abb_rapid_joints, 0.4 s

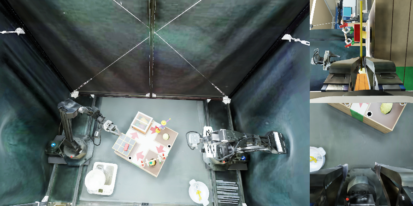R joints 0 -41 24 0 93 1, -2 -289 286, 1 22 -97, 100 0 1, 44. L joints 62 24 53 100 -92 78, 86 179 115, -62 -79 0, 1 0 -100, 3. Camera -220 -21 1244, 43 -1 -90, 3 -100 3
T_ROB_R: MoveAbsJ [-0.2,-41.1,24.3,0.0,93.0,0.6], vmax, fine, tool0;
T_ROB_R: g_MoveTo 44.0;
T_ROB_L: MoveAbsJ [62.4,23.5,53.1,100.2,-92.2,77.5], vmax, fine, tool0;
T_ROB_L: g_MoveTo 3.2;

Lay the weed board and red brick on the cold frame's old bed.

T_ROB_R: g_MoveTo 43.6;
T_ROB_L: MoveAbsJ [63.5,26.2,53.8,101.3,-92.3,79.9], vmax, fine, tool0;
T_ROB_L: g_MoveTo 0.0;
